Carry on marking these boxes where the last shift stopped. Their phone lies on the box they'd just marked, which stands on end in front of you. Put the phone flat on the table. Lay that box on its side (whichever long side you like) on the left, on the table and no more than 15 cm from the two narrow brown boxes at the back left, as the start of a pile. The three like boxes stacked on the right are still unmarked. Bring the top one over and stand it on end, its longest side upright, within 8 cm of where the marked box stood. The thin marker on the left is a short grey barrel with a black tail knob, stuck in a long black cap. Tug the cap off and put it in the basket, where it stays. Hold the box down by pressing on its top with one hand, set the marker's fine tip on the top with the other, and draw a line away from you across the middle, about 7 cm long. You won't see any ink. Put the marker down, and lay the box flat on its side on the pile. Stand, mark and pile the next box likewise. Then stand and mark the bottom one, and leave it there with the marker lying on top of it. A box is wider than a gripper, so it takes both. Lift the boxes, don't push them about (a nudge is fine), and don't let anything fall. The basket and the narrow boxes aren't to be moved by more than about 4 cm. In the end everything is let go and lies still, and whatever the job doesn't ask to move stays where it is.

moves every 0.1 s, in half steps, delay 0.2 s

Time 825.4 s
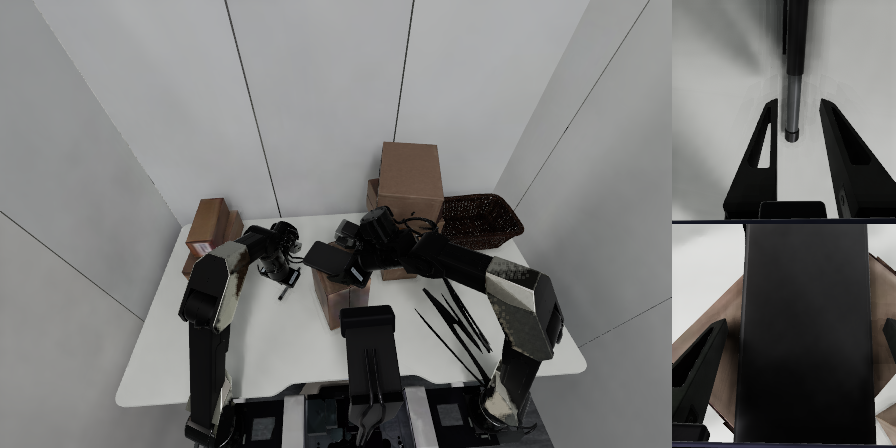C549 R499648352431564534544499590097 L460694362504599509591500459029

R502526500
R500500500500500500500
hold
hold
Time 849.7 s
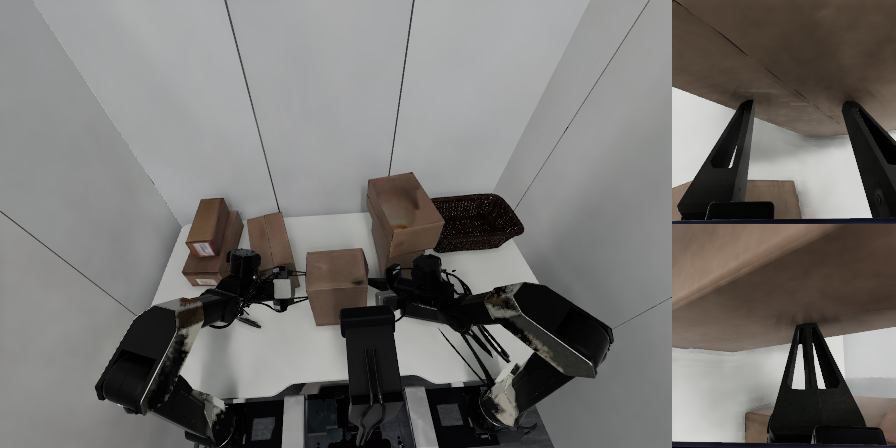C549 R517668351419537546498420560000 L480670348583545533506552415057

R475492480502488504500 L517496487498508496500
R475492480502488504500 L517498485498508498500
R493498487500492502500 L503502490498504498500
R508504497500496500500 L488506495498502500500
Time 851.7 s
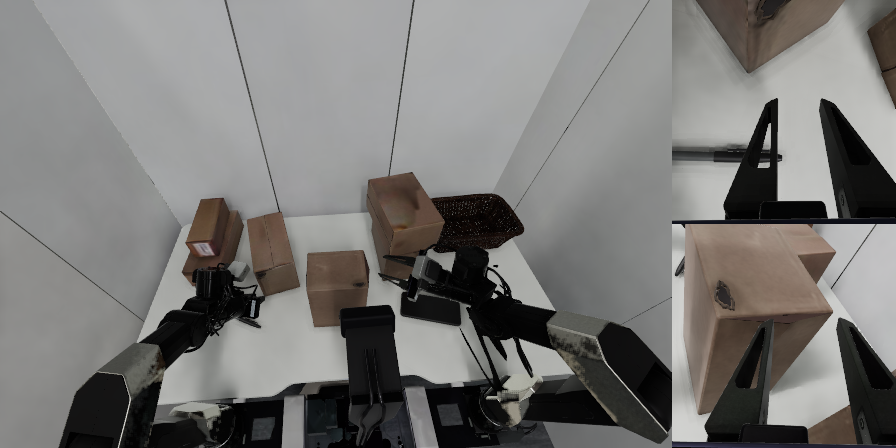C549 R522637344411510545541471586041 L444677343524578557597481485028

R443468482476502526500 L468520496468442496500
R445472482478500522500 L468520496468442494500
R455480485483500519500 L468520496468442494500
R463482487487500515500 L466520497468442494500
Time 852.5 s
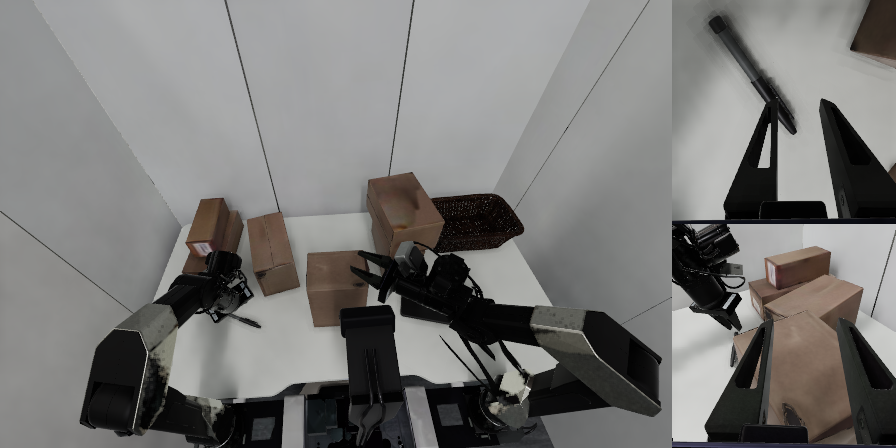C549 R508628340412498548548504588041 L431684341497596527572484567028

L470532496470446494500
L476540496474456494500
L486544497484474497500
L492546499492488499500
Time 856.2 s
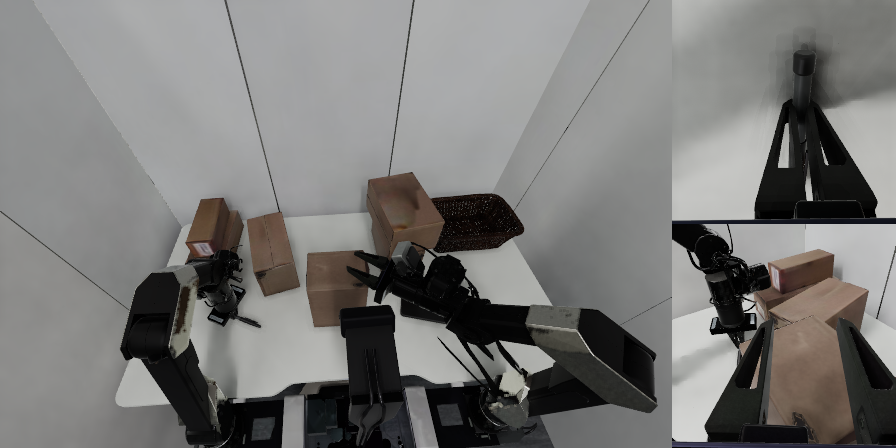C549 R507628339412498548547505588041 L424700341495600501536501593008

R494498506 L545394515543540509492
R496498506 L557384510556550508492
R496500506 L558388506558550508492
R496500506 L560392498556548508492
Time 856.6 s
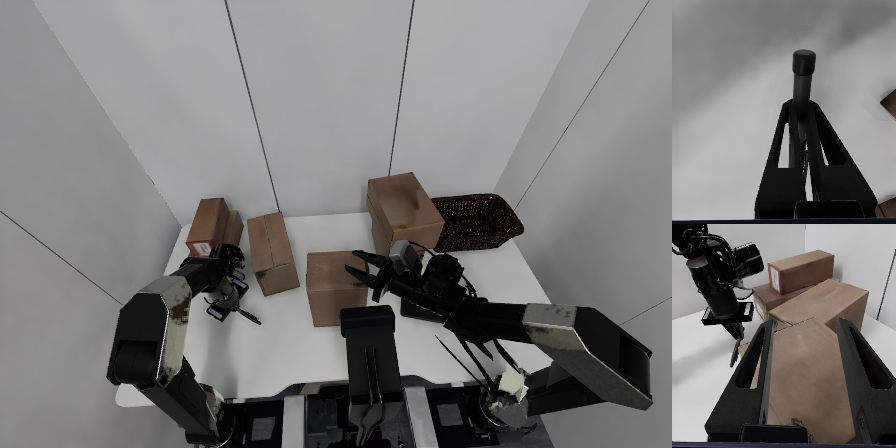C549 R506628340412498548547505588041 L431684343493597524558484580008

R496500506 L563394495556548506492
R496498504 L563392495556548504492
R496498506 L563390493556548502492
R498498504 L568388499556548502492
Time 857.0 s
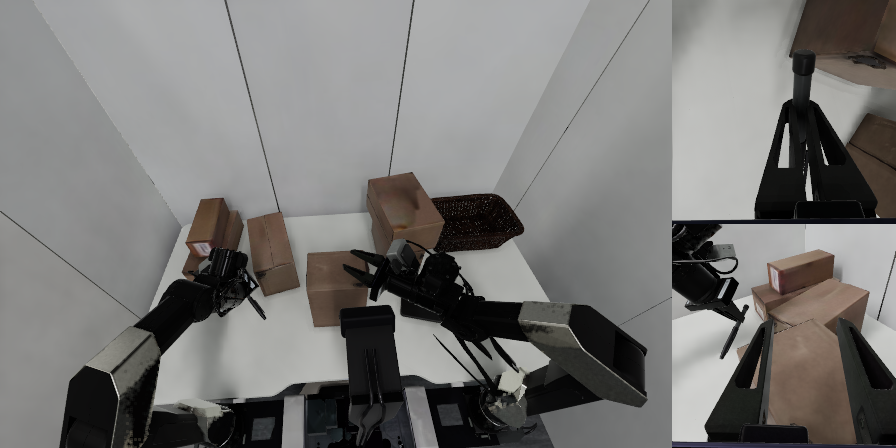C549 R505628341412498548547505588041 L443664343502581558581464546008

L572386501554548504492
L580388506554548504492
L585386512554548504492
L593398511554548506492
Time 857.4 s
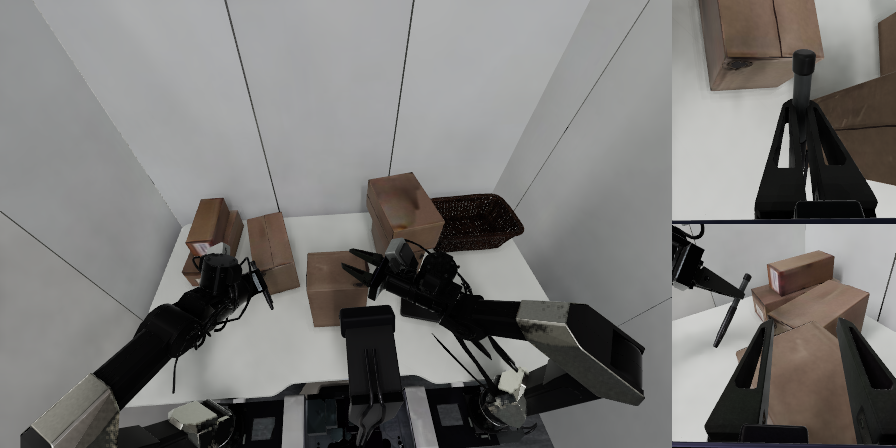C549 R505628341412498548548505588041 L459640345527552581592460495008

L600406509554546506492
L608426504552546506492
L612444502552546508492
L610466500547542510492
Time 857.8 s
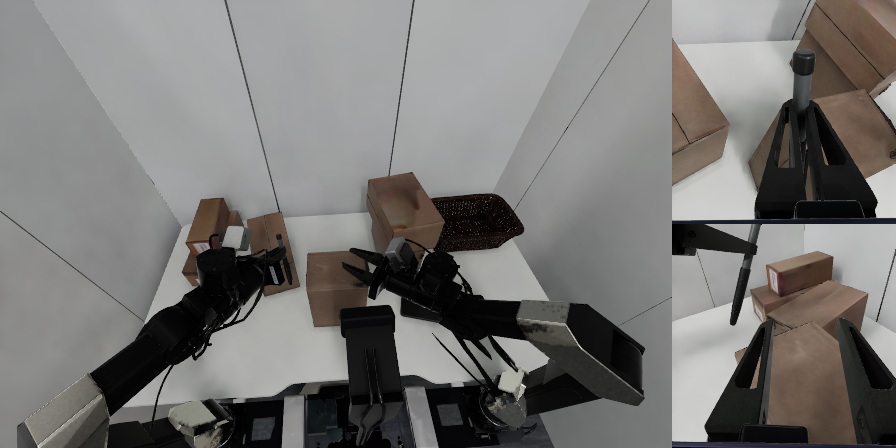C549 R505628342412498548548505588041 L476622347550524583586473456008

L606480500544536507492
L582494498530526506492
L560504500520518505492
L530502500510510503492
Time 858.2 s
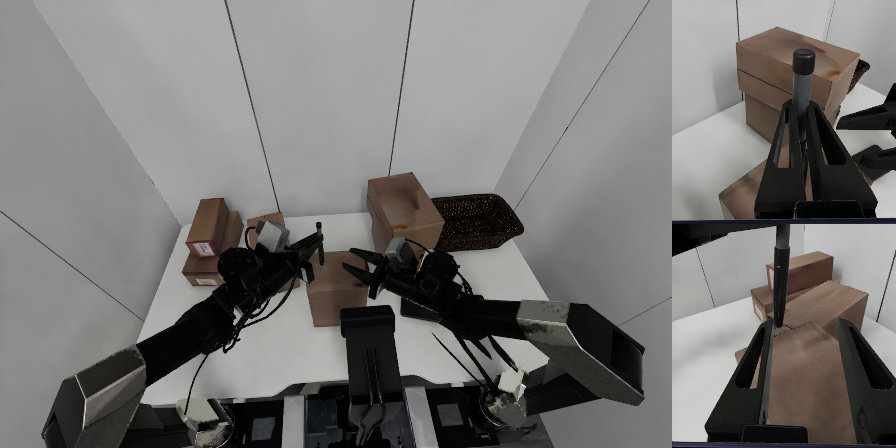C549 R505628342412498548548505588041 L496616347569503572572496431009

L510502499
hold
hold
hold
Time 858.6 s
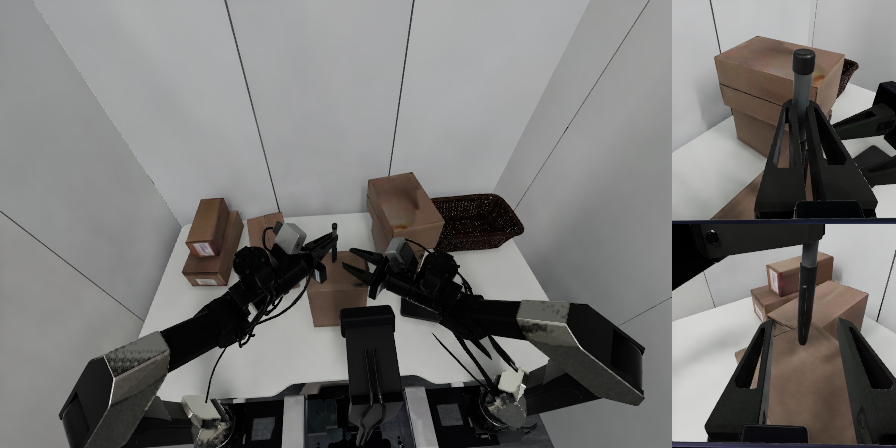C549 R505628342412498548548505588041 L500616347572501569569500428009

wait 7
R477500512500500500491
R452500524500500500491
R450506526500500498494
R460506519
R479502510500500500467
R492498501500500500468
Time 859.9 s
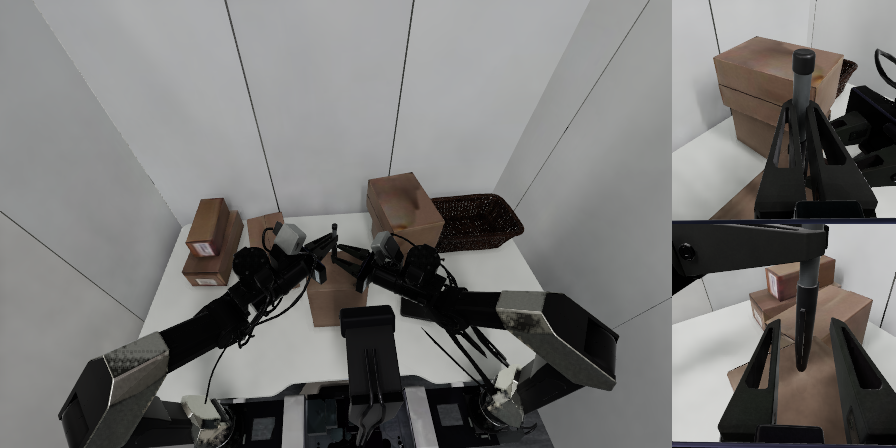C549 R497628347412498548547505588025 L500616347572501569569500428009

R498500500500500500482
R500500500500502500489
R500500500500502500489
R500500500500500500489
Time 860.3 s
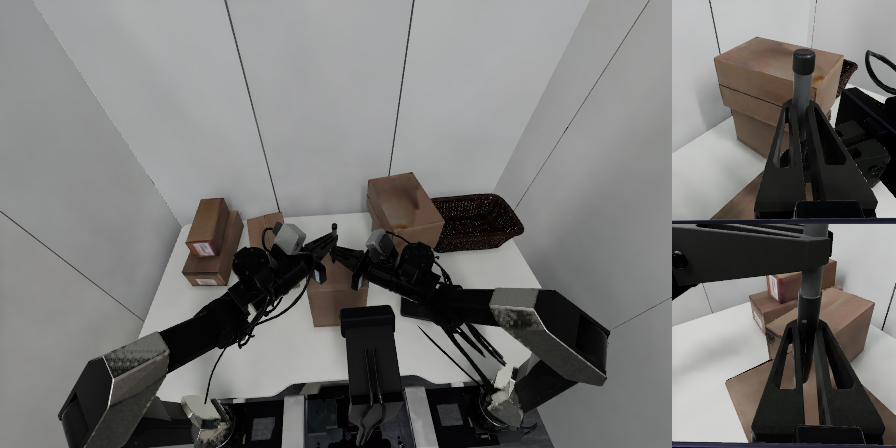C549 R496628347412498547547505588011 L500616347572501569569500428009

R498504500498500498490 L500488498502500498492
R498508500496500496490 L500474498502500496492
R498514502495500492490 L498456496507500492492
R496522502493500489490 L494440494509500491492
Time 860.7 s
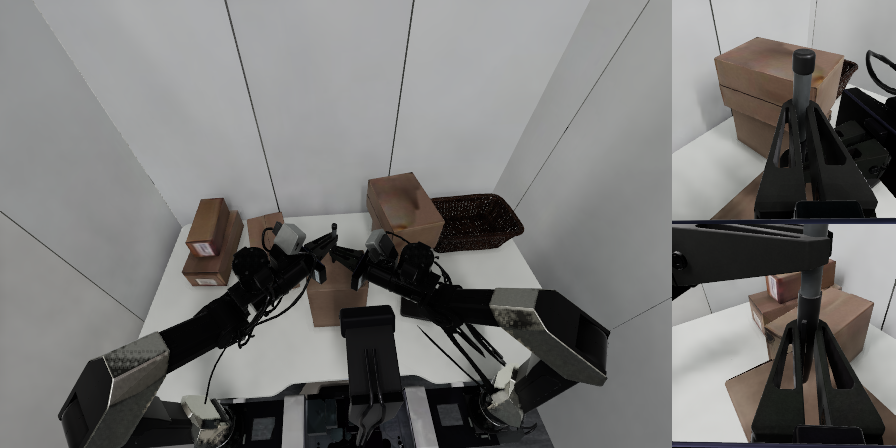C549 R496627347412498548548505588011 L500615347572501569569500428009

R494532502491500485490 L493416491513500487492
R494546504489498481490 L491394487515502485492
R494554504487498483490 L491396487515502483492
R494566504487500481490 L489400487515500483492
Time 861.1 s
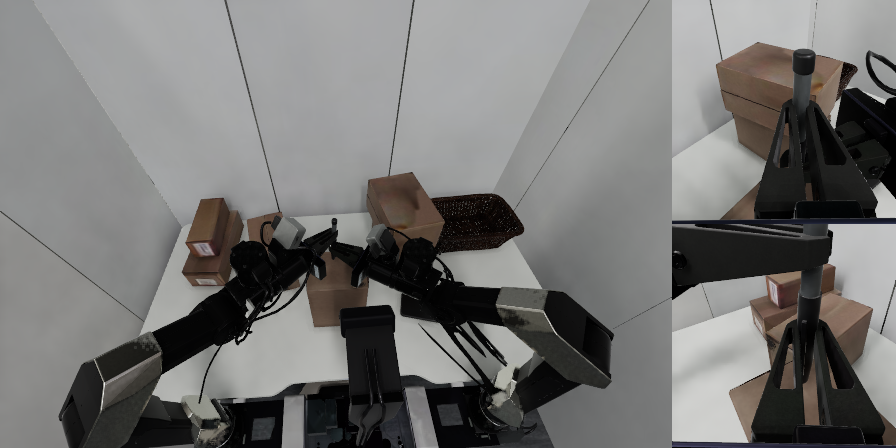C549 R496622347412496548548505588011 L500610347572502569569500428008

R492578501486500479490 L487408489515500483492
R492560503489500485490 L489428487513500487492
R498510500 L498484500
L504502504
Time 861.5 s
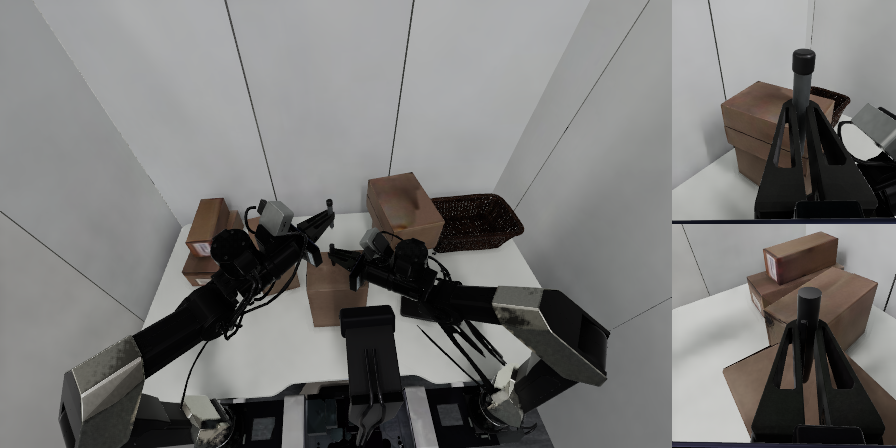C549 R495633347412509547548506588011 L498595344572489568569500427009

L502502504
hold
hold
hold
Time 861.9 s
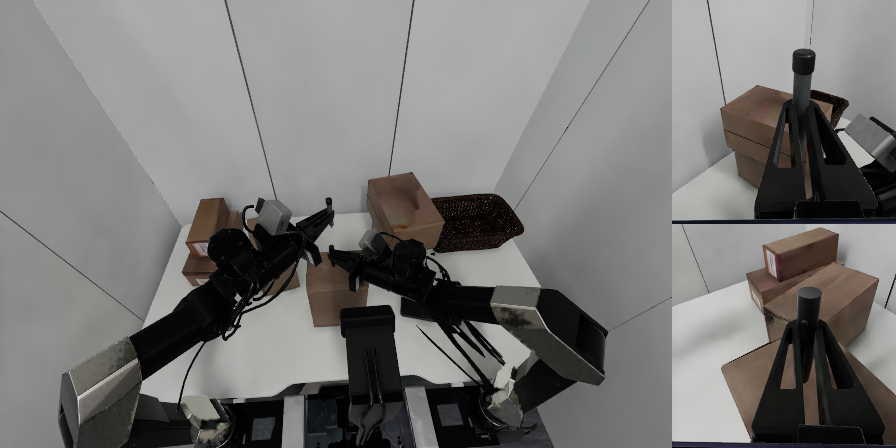C549 R495632347412508547548506588011 L498596345572490568569500427009

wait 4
R534488523494508496490 L502510498500506502492
R567476545490518493490 L502520496500512502492
R601456570488530495490 L502534496498518504492
R617450577486534495490 L502540496498520504492
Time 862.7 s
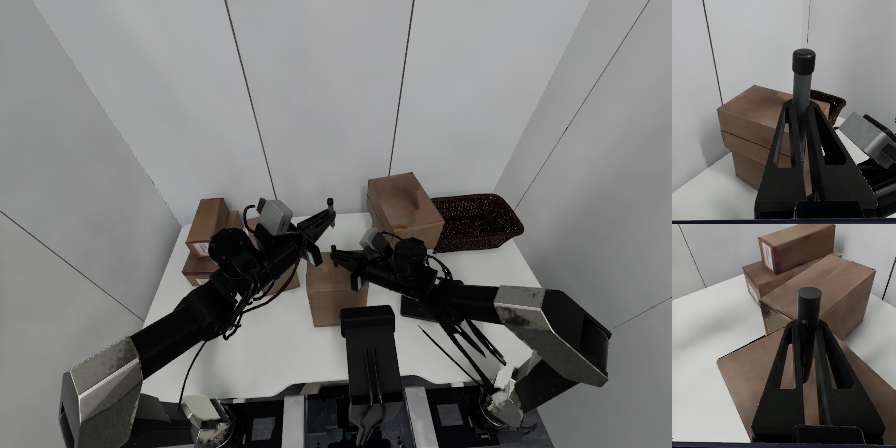C549 R501632351415514552553508584011 L499597344575490565565501424009

R624454581486534493490 L500544496498522504492
R624456581486534493490 L500548496498524504492
R628462580484538493490 L500550496496524504492
R631466576484540493490 L502552496496526506492
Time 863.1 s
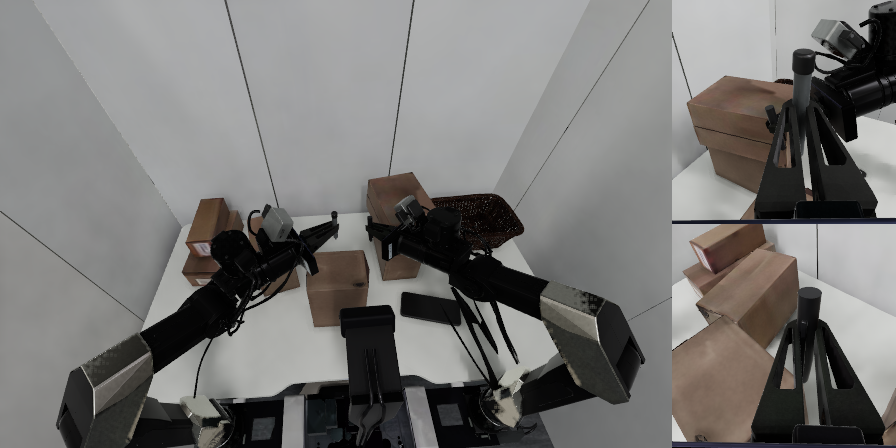C549 R523624366430524567571512569011 L500604342586492551551502414009

R631476574485540491490 L502554496496526506492
R631488576485540491490 L502556498496526506492
R631510578481542489490 L502558498496526506492
R631522578479544488490 L500558498496526504492
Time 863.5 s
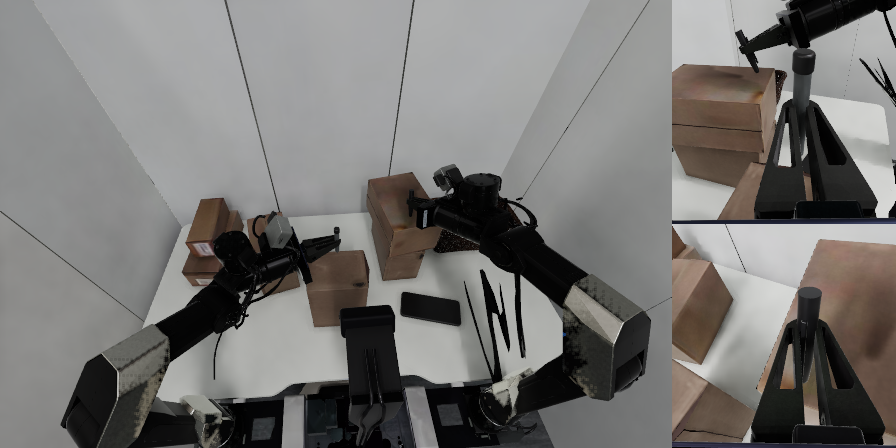C549 R552620381455537581589515542011 L502615339595496530530502405009

R622544581477544488490 L500550498496522504492
R612562583475544490490 L500546500496518504492
R594588579468542494490 L500536498498516504492
R583604576468540496490 L500532500498514504492
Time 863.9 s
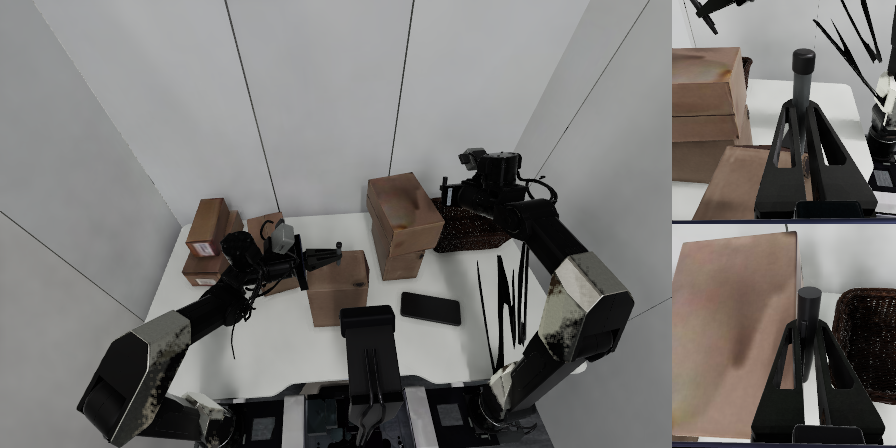C549 R575629397484553583599512511011 L502623338599499514514500401009

R567618571470536496490 L498526500498512502492
R559626567470534496490 L498522500500508502492
R548634556470532494490 L498516500
R544638551472530494490 L498506500
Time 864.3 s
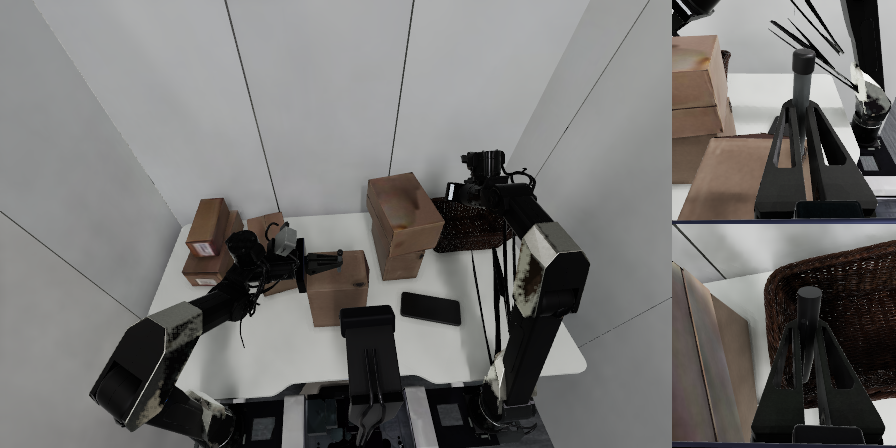C549 R586648409503567574599510486011 L502627338600500507507500400009

R535642543478524494490
R533644537482522495490
R524632526486514497490
R517616519490506497490
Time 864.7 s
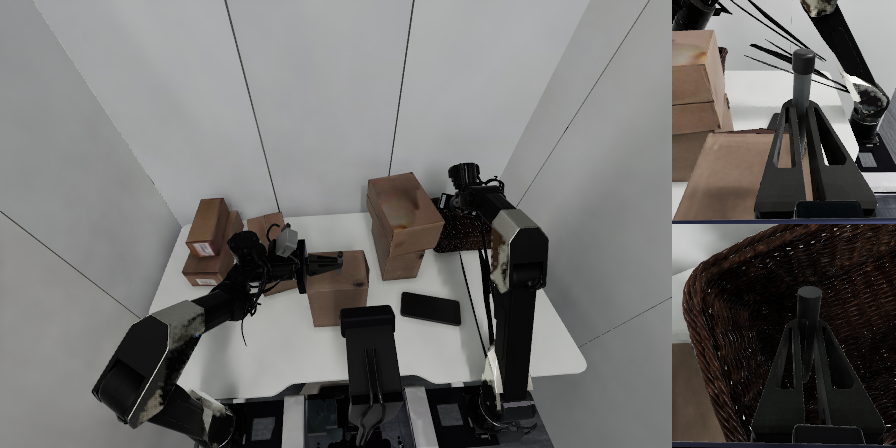C549 R594674418519576562594503467011 L502628338600500506506500400009

R511584511494502498490
R510556505
R508526503
R506510498
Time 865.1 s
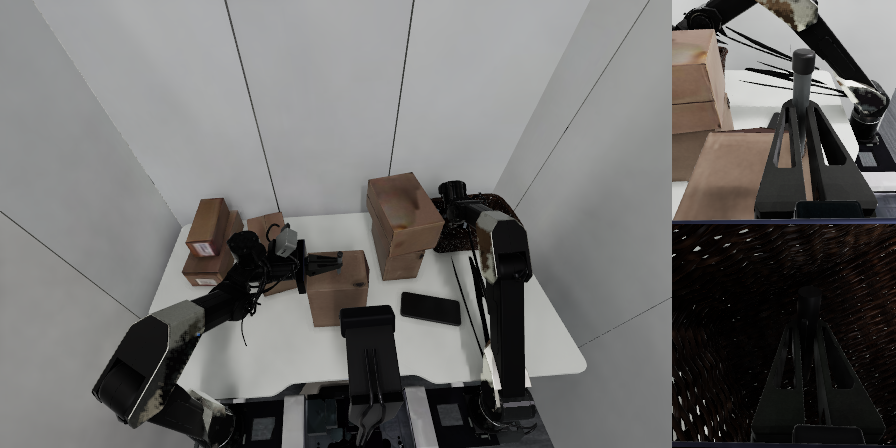C549 R595691421522579558593500465011 L502628338600501506506500400009

R504504498
R504504498
R504504498
R504504498
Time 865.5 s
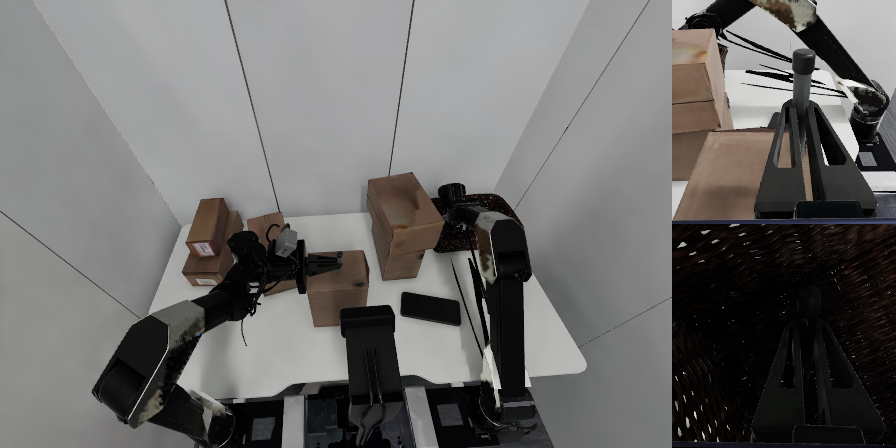C549 R596692421522578558593501464011 L502628338600501506506500400009

R504502498
hold
hold
hold
hold
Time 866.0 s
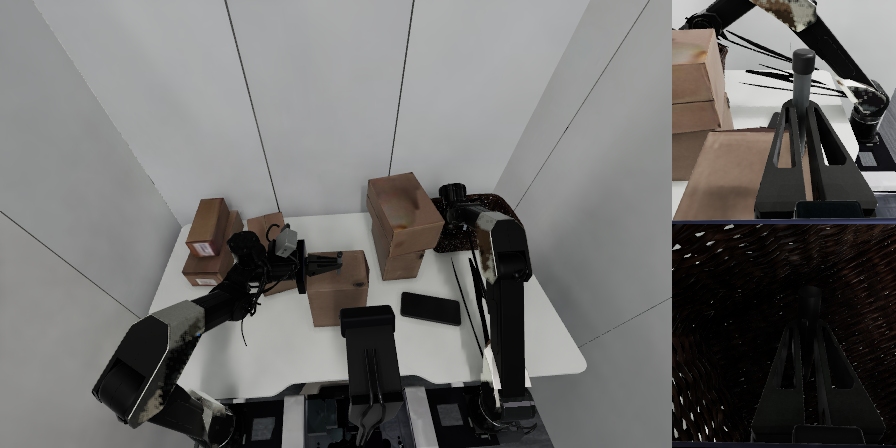C549 R596692421522579558593501464011 L502628338600501506506500400009

R500500500500500500520
R500500500500500500520
R498500500500500500516
hold
hold
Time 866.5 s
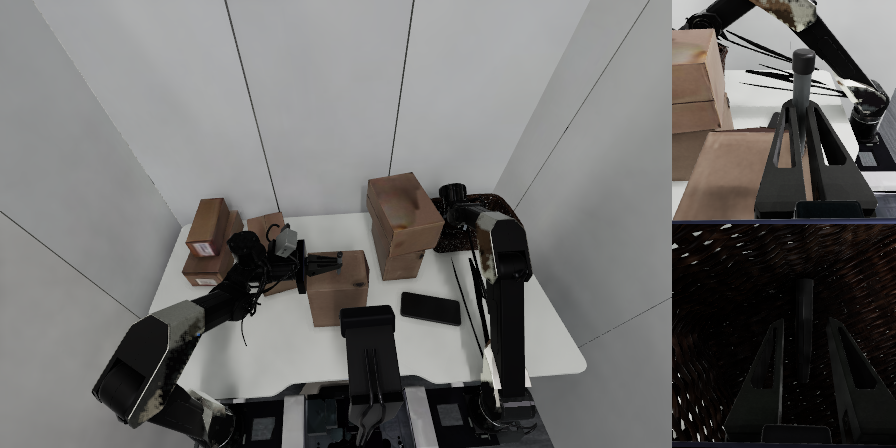C549 R596692421522579558593500464030 L502628338600501506506500400009

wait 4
R498472496
R497444492
R491400483504496502500
R486372477508492503500
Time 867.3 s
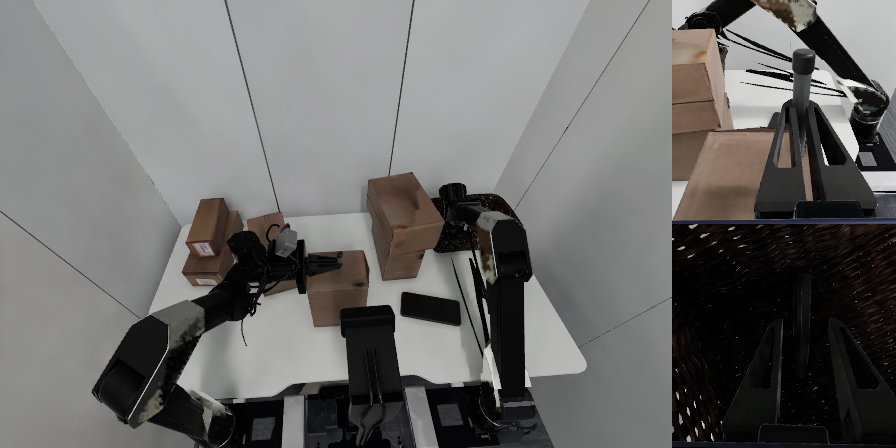C549 R596687419522580556593499464030 L502628338600501506506500400009

R476360466510482505500
R469362458512472505500
R466370445514466505500
R462374439514462505500
